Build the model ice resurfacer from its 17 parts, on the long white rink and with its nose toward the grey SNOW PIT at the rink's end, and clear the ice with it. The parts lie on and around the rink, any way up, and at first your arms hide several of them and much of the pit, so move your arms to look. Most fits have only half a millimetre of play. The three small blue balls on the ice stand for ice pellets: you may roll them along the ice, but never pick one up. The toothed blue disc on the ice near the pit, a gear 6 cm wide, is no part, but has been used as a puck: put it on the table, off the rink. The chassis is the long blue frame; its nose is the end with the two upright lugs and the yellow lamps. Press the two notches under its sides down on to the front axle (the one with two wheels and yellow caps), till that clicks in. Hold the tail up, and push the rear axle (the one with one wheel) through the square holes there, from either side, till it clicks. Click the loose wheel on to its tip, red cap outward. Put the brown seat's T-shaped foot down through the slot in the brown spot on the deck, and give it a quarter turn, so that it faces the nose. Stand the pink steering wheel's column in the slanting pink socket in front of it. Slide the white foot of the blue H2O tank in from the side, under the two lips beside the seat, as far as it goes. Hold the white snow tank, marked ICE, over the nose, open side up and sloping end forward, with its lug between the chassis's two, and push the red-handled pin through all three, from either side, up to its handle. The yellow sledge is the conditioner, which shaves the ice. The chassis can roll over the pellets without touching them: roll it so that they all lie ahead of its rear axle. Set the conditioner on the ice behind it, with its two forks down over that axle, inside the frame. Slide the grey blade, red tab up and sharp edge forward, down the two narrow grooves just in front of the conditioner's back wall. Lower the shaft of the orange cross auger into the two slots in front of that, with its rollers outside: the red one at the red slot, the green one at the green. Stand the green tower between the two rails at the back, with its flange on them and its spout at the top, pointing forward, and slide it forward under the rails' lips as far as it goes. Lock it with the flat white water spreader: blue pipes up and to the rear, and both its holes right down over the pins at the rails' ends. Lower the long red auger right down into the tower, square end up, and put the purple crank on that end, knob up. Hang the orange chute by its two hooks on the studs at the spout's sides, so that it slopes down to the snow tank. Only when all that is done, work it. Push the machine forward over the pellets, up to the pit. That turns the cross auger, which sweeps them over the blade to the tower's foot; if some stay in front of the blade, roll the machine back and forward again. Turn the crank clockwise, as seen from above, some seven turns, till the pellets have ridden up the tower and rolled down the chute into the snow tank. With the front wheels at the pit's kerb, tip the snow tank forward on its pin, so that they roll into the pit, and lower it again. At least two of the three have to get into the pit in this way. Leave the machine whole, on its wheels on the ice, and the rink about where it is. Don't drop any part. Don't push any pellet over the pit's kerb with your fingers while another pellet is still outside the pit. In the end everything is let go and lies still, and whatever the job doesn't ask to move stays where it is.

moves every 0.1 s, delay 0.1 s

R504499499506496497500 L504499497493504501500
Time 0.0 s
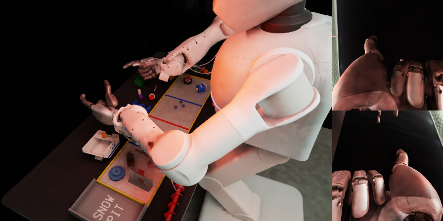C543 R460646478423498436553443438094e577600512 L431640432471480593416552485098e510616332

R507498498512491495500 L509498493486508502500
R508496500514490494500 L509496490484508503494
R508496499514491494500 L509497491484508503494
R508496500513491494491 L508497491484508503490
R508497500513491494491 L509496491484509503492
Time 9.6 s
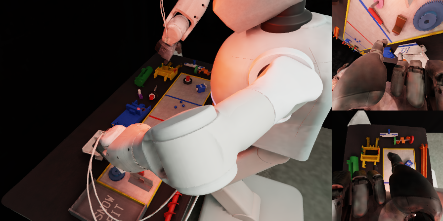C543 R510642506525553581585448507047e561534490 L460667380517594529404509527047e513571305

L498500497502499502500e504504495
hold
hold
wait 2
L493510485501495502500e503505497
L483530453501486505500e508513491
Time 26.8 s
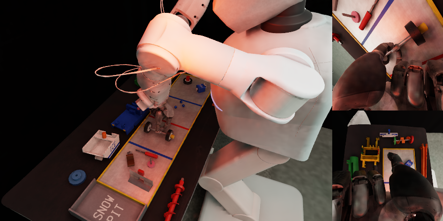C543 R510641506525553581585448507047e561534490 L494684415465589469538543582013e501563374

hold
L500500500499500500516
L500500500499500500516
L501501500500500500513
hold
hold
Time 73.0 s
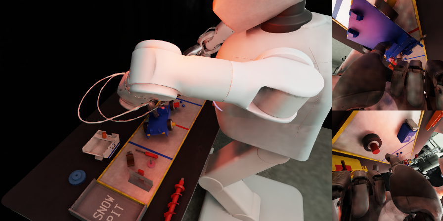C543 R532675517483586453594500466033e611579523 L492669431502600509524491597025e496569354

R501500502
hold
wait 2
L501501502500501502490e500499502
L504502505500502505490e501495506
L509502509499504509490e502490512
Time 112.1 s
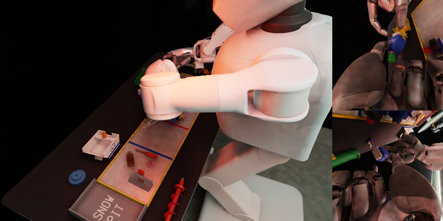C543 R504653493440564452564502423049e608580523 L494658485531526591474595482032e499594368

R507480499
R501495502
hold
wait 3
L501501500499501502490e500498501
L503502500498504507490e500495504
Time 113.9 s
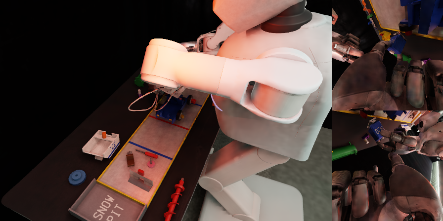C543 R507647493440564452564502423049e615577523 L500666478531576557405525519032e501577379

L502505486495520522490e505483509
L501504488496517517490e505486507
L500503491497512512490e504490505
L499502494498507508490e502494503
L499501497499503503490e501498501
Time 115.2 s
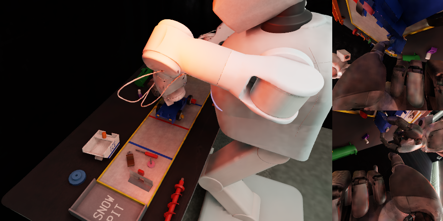C543 R507647493440564452564502423050e615577523 L501669472521588543410500544031e503570382

L502501499e492513485
L500502498
L501502499
L502501499
L503500498e497506493
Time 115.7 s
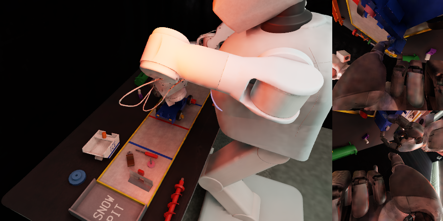C543 R507647493440564452564502423050e615577523 L502669471521588543410500543031e501573378

L503500498e496507491
L502501498
L503501498
L503500498
L503500498
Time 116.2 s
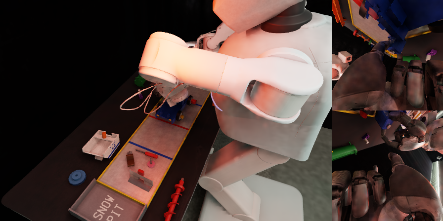C543 R507647493440564452564502423050e615577523 L504669470521588543410500543031e500574376

L503500498
L503500499e498504495
L503500499e498505494
L503501498
L502500499
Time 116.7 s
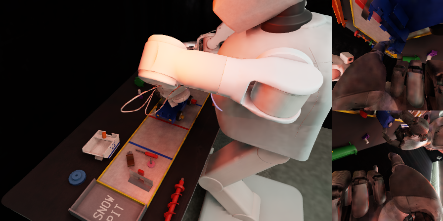C543 R507647493440564452564502423050e615577523 L505669470521588543410500543031e500575375

L502500499
L503500498
L503500498
L503500498
L503500498
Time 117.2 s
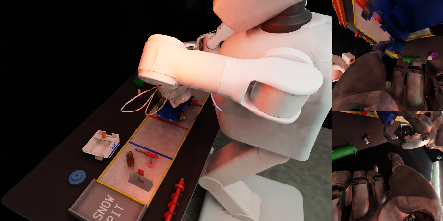C543 R507647493440564452564502423050e615577523 L507669469521588543410500543031e500575375

L502500499
L502500499
L503500499
L503500499
L503500498
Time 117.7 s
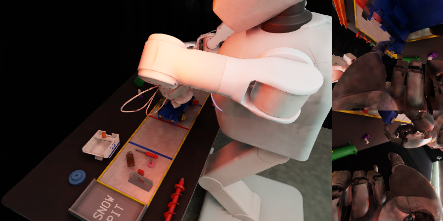C543 R507647493440564452564502423050e615577523 L508669468521588543410500543031e500575375

L503500498
L502500499
L502500499
hold
hold
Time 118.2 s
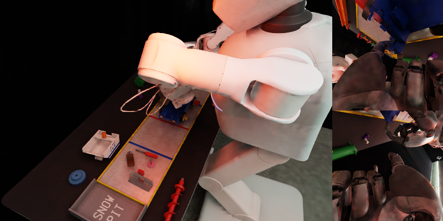C543 R507647493440564452564502423050e615577523 L509669467521588543410500543031e500574375

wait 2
L502501499499501500521
L503502497498501501521
L504502496498502501528
L505502496498502502513
L503506497496501502505
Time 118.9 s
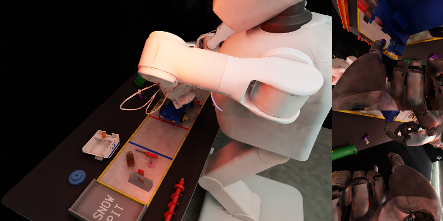C543 R507647493440564452564502423050e615577523 L511670466520589540411500545056e500573376

L500508499496500502500
L500508500497500502500
L501507500497500501500
L500506499497500501500
L500506499497500501500
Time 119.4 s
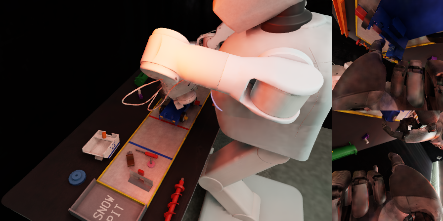C543 R507647493440564452564502423050e615577523 L511673466518592535411500546056e501573379

L500506500
L500506500498500501500
L500504499
L500503500498500501500
L500504500
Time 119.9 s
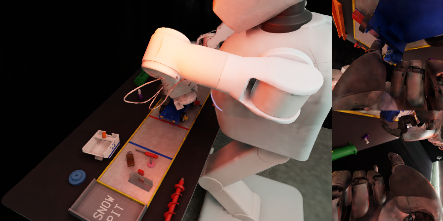C543 R507647493440564452564502423050e615577523 L511676466516594531411500546056e502574381

L500504500498500501500
L500504499
L501502499499500500496
L502500500
L502500500500500500493
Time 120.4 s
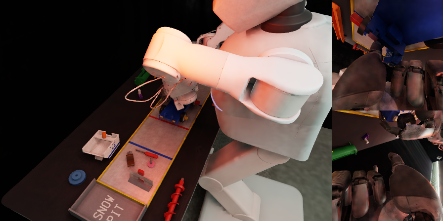C543 R507647493440564452564502423050e615577523 L512677466515594530411500546056e503574383

L502500500500500500495
L503500500500500500494
L503499500500500500495
L502499500500500500494
L503500500
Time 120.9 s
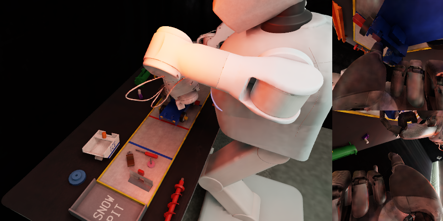C543 R507647493440564452564502423050e615577523 L513677466515594529411500546043e503574383

L503500500500500500495
L502500500
L501500500500500500490
L501499500500500500492
hold
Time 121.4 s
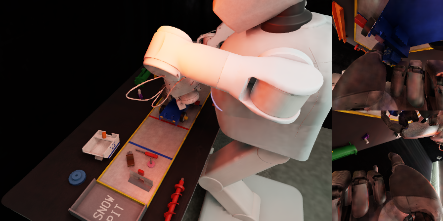C543 R507647493440564452564502423050e615577523 L514677466515594529411500546033e503574383

hold
hold
L500500500500500500506
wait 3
L498500501
L496500502
L497500503500499500500
L497500502
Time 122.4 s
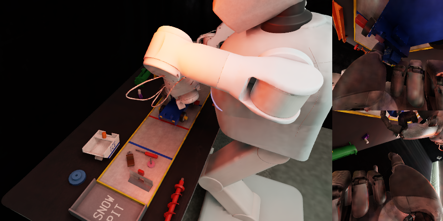C543 R507647493440564452564502423050e615577523 L513677466515594529411500545033e503574384

L497500502
L497500502
L497500502
L497500502
L498500501
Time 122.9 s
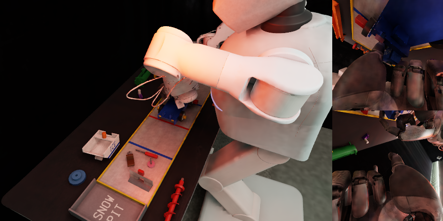C543 R507647493440564452564502423050e615577523 L512677467515594529411500545033e503574384

L498500501500499500500
L497500502
L496500502
L497500502
L498500501
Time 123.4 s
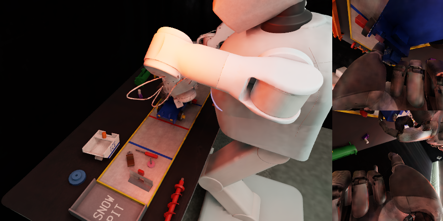C543 R507647493440564452564502423050e615577523 L510677468514594530410500544033e503574384

hold
hold
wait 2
L500500500500499500515
L500500500500499500515
L500501500500500500508
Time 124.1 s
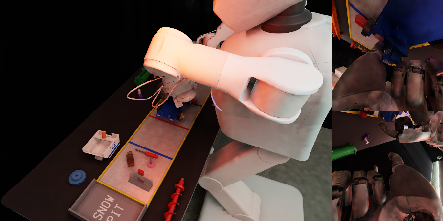C543 R507647493440564452564502423050e615577523 L510676468514594530410500544042e503574384

hold
hold
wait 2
L499494498
L498489497
L497487496
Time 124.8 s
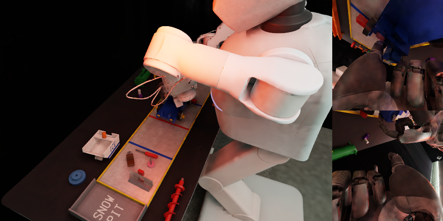C543 R507647493440564452564502423050e615577523 L510675468514594530410500544043e503573383

L497487496
L497487496
L498492497
L498492498
L498489497
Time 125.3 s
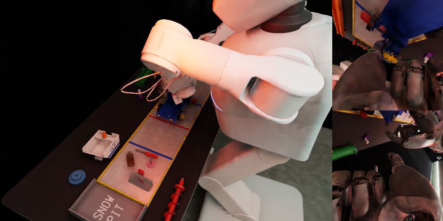C543 R507647493440564452564502423050e615577523 L509669466514594530410500544043e502568380

L498488496e502485499
L498489496e503485500
L498490498
L498491498
L499494498
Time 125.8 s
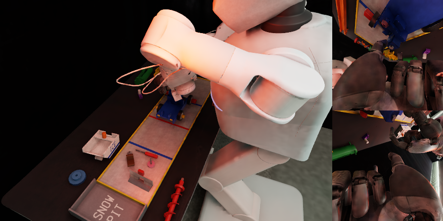C543 R507647493440564452564502423050e615577523 L508663464514594530410500544043e503562379

R500500500500500500470 L499495498500500499487
R500500500500500500470 L499494498500500499487
R500500500500500500490 L499494498500500500495e504489503
L500494499e505489504
L500494499
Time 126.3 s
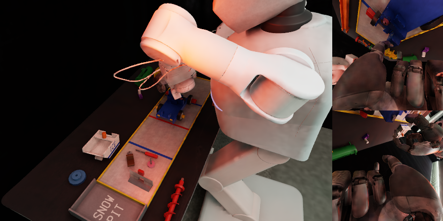C543 R507647493440564452564502423019e615577523 L507660463515594530410500544032e504558378

L499495499
L499496499
L500496499
L500496499
L499497499
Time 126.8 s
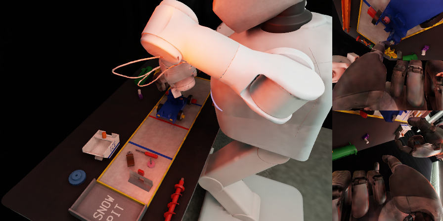C543 R507647493440564452564502423019e615577523 L507658463515594530410500544032e504556377

L499497499e503493502
L500496499e504492503
L500496499
L500497499
L499496499
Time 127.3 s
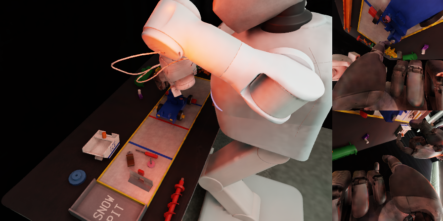C543 R507647493440564452564502423019e615577523 L507657462515594529410500544032e505554377

L499496499
L500497499
hold
hold
hold
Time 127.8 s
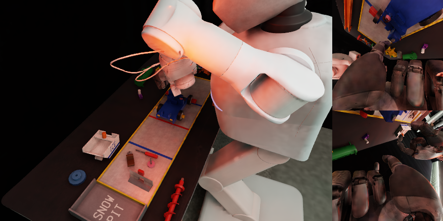C543 R507647493440564452564502423019e615577523 L507655461515594530410500544032e505553376

hold
L492505492498497500500e500500499
L473520470493491500500e499500497
L452536441487483500500e497500494
L438542415483476501500e496501491
L433540396481472503500e496500489
L438531388482472503500e496500489
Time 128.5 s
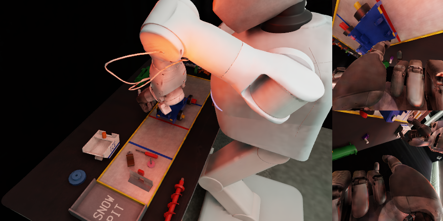C543 R507647493440564452564502423019e615577523 L484671431508599511401506515032e504553373

L448520391484474504500e497499490
L463509411487479504500e498499492
L479503444492487502500e499499495
L492501480497496501500e499500498
L498500498
